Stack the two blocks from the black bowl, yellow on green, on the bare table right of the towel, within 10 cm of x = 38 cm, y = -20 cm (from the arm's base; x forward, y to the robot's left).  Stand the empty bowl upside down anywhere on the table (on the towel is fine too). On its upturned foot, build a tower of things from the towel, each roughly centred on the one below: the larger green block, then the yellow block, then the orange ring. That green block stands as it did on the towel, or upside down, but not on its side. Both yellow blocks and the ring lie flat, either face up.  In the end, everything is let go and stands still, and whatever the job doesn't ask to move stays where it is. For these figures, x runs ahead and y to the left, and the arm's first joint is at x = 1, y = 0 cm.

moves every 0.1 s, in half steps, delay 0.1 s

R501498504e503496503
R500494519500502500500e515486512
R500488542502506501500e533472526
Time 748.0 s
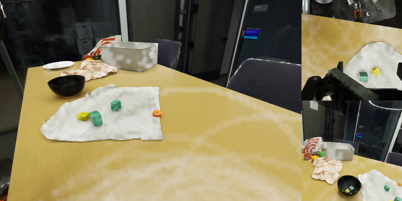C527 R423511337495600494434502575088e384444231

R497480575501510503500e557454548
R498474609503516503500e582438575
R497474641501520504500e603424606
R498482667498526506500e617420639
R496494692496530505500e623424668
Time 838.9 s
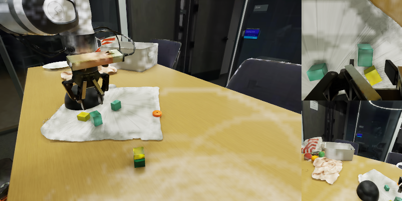C527 R452565368500600499424499435054e412430280

hold
hold
hold
R503506499500496500500
R504512499500492500500
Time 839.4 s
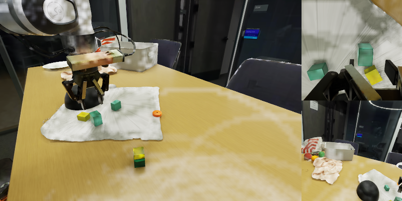C527 R452565368499600500424499435054e412430281

R506528502500490500500
R508542503500492500500
R506552502498494499500
R506556502
R508550501
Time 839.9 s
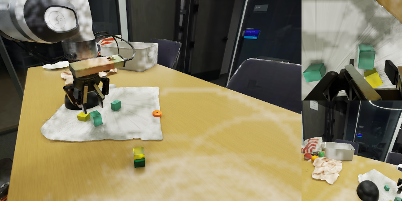C527 R451571368499600501427500432054e415431283

R510544501
R510532501
R509524503
R508514503
R508508503
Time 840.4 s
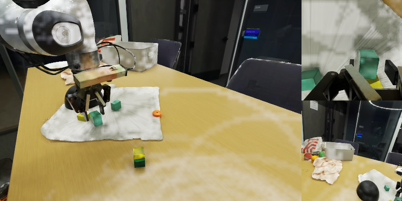C527 R452576368498600501428499430054e419432287

R508506503
R508504503
R508504503
R508504503
R508504503497502497460
R508504503497502497460
R508504503499502497460
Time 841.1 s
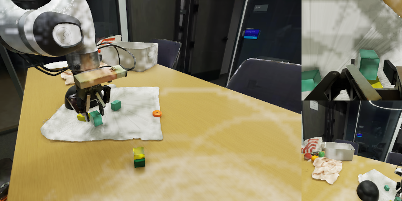C527 R452577368499600500429499430041e419432287

R507504505499504497460
R507504505499504497470
R505504504499502497471
R506504502499502497471
R506504502499502497471
R506504502
R504504501
R504504501
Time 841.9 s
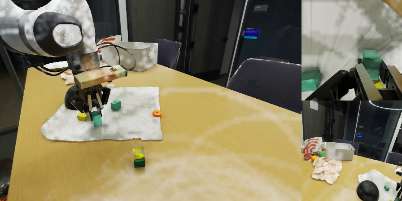C527 R452577368499600501428500430030e419432287

R504504501
R504496501
R504490501
R504468501
R501444503
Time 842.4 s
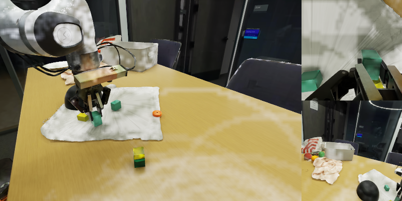C527 R452576368500600501428500430030e418432286

R498410506498504499490
R491380507497506501490
R470368530497514501490
R452364551499522502490
R436400569499528504490
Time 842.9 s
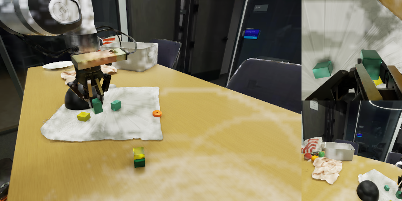C527 R453560372502600501424502435030e413431281

R426438578498532506490
R423470579497534508490
R427490580495536507490
R432498584494536506490
R437500588494534506490
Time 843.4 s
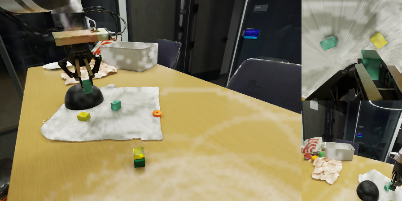C527 R441552386502600503412503452030e412431283

R438500591494534506490
R438500591494534504490
R446498581492530504490
R449500571492526504490
R457500561492522504490
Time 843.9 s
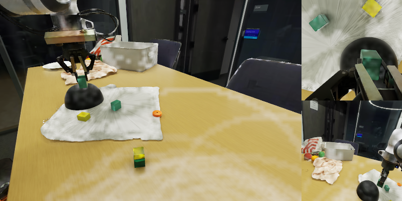C527 R432553401500600503405501470030e418433292

R463500551493520502490
R469498540493516502490
R474498533494512500490
R476498526494510500490
R479498522494508500490
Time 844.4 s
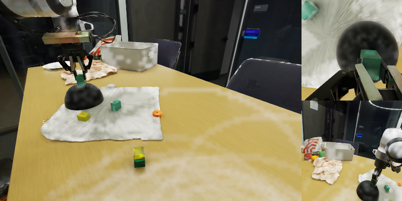C527 R427555408499600503402500480030e421436299

R481498519494508500490
R481498517494508500490
R485500514492506499490
R486504510492504499490
R489502507494502498490
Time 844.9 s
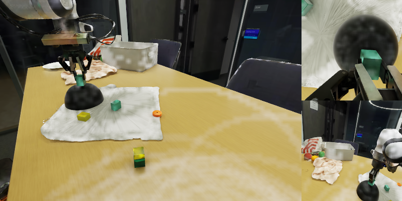C527 R425556411499600502401499484030e423437302

R490498503494502498490
R493494502
R492490504
R492490504
R493490502
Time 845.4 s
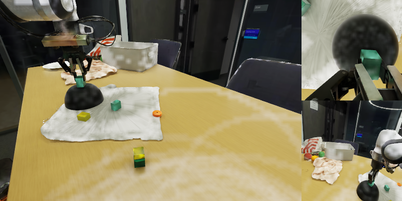C527 R425557411499600502401499485029e423438303

R493490502
R493490502
R493490502
R493490502
R493490502
R494492500
R496494501
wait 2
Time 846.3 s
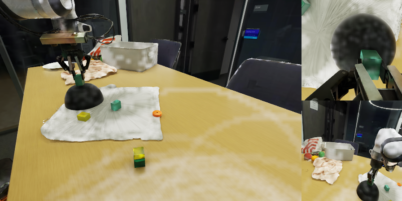C527 R424556412500600501401500485029e423438303

hold
R503502499
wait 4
R504504499
R506510502
R506514502
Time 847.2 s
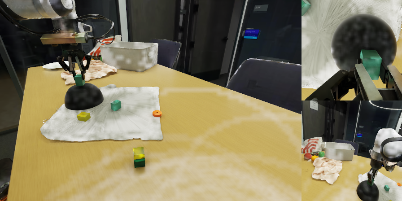C527 R425556412500600500401500485029e423439304

R503516503
R501514503
R499510504
R498506506
R500504506
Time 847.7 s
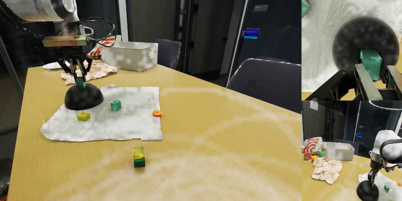C527 R425558411500600498401500485029e424439305

R500504506
R500504506
R500504506
R500504506
R498504506504500501522
R498502506504500501522
R499502504502500501522
R499502502502500501514
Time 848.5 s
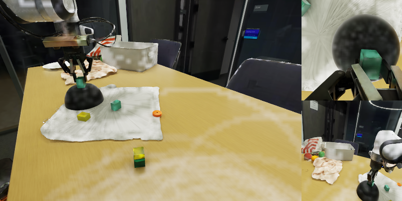C527 R425559412500600499401500485047e424439305

R499500502502500501505
hold
hold
hold
hold
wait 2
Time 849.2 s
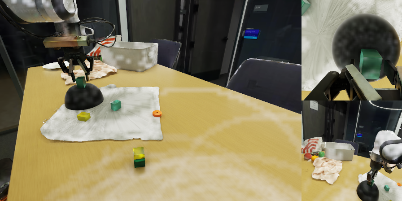C527 R425559412500600500401500485052e424439305

hold
R499494497
R499486497
R499462496
R499440496
R508432465498508499509
R515432433497518501509
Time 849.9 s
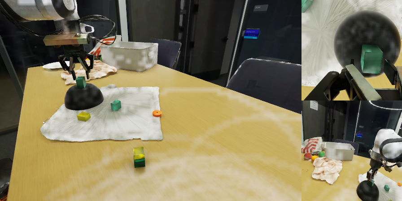C527 R426555414501600502401501486054e423438303

R517444421495520502506
R523462398495526502500
R525478386495530502500
R527488376496534501500
R519492398497526501500
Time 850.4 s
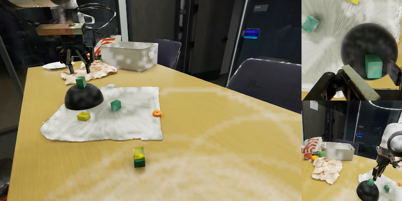C527 R431549402500600500400500500061e418434293

R519496398498528499500
R519500398500530500500
R523506392502534501500
R518504413502526501500
R517524421502524501500
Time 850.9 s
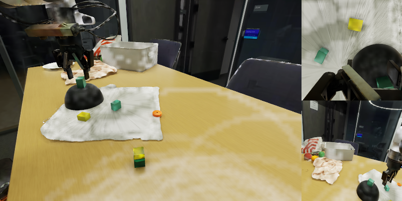C527 R436549387500600499401500517061e412431284

R513544426502522501500
R511554432501522503500
R507562443501518503500
R505558457501514503500
R502552469501510503500
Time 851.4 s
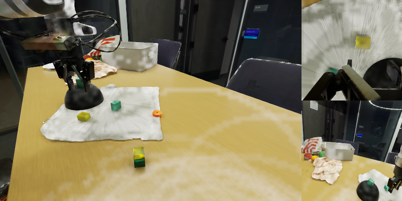C527 R438558378501600499404501527061e411430280

R500542477501508503500
R502538484501506503500
R502534488
R502532488
R501530490
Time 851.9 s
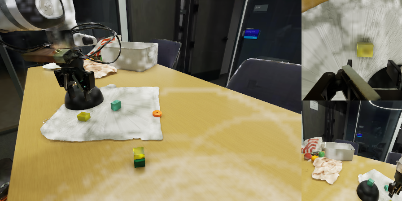C527 R438564376500600500404500529061e412431282

R504530489
R504528489
R506528489
R506522489
R506516489
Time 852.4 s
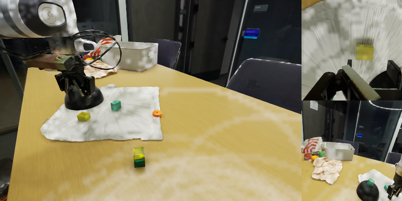C527 R437568376499600500404499529061e414431284

R506510489
R508508488
R506506489
R505504491
R503504492
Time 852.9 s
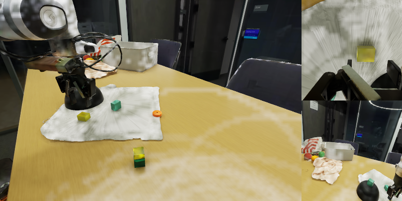C527 R438569375499600500405499530061e414431285

R503504492
R503504492
R503504492
R503504492
R503504492
R502502494
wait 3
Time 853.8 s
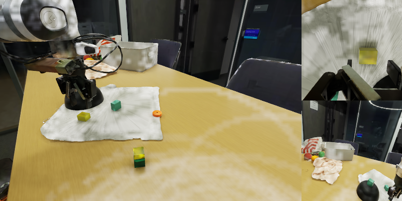C527 R439569374499600500405499530061e414431285

hold
hold
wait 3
R500504500
R499512502
R497528501
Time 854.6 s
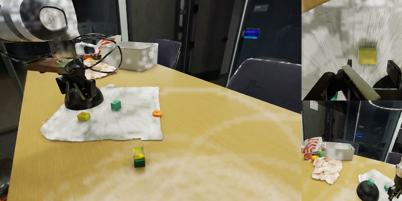C527 R438569375500600500405500530061e415431285

R496544501
R496554501
R495560502
R496554505
R498548506
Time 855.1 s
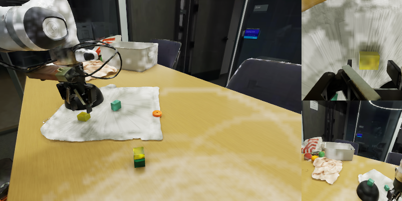C527 R438576374501600500405501530061e417432288

R498536506
R501528504
R502518505
R502512505
R502510505
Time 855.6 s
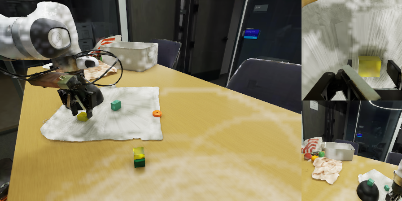C527 R437580374500600500405500530061e420433292

R504508506
R502508505
R502508505
R502508505499500502460
R502508505499500502460
R502508505499500502460
R502508505499500502460
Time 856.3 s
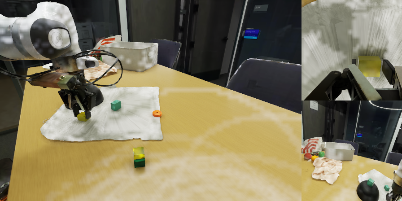C527 R437580374500600500405500530037e420433292

R502508505499500502463
R503508503499500502466
R503508503499500502466
R503508503497500501466
R501508503
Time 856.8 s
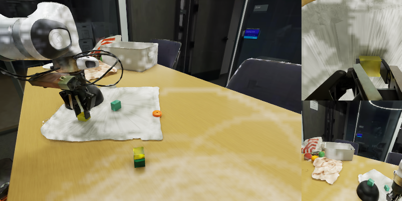C527 R438580375500600501405500530035e420433292

R501508503
R499508502
R499508502
R499500502
R498492499
R498472499
